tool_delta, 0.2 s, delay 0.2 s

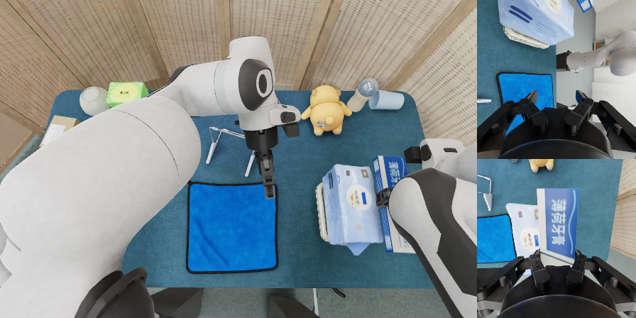R 372 606 117, 0 100 0, 100 0 -4, 61. L 73 612 161, 16 68 -72, -1 -73 -69, 85. Camera 849, 0 94 35, 100 0 0

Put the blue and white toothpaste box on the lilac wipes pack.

R501448500500500497460 L500500500500500500501
